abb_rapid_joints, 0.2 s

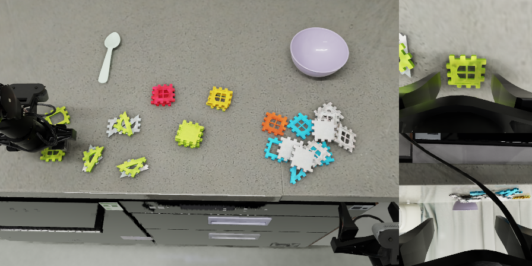R joints 1 -1 1 1 27 0, 169 -296 66, 92 10 -38, -9 100 3, 85. L joints 9 95 -61 0 55 7, 312 354 30, 15 -4 -99, -4 100 -5, 66. Camera 4 -5 715, 45 4 -89, 2 -100 -3
T_ROB_R: MoveAbsJ [0.8,-0.6,1.4,1.4,26.8,-0.5], vmax, fine, tool0;
T_ROB_R: g_MoveTo 85.2;
T_ROB_L: MoveAbsJ [9.5,94.8,-61.2,-0.4,55.4,7.1], vmax, fine, tool0;
T_ROB_L: g_MoveTo 65.7;

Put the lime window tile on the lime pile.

T_ROB_L: MoveAbsJ [9.1,95.6,-59.8,0.2,53.1,6.3], vmax, fine, tool0;
T_ROB_L: g_MoveTo 66.1;
